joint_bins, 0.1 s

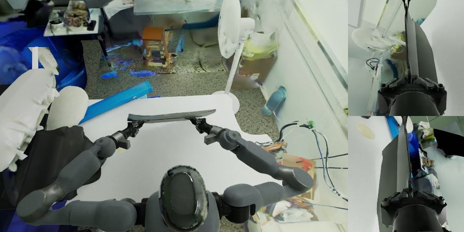R joints -27 22 -14 130 -1 -27 -30, 502 -111 350, 72 53 -44, 53 -2 85, 9. L joints -44 -3 92 -124 -13 7 16, 511 169 342, 69 -58 -44, -53 2 -85, 9. Camera -104 29 1412, 51 -3 -86, -8 -100 -1

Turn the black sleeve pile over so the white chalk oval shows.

111 122 131 134 127 129 135 0 132 135 132 123 132 127 128 0
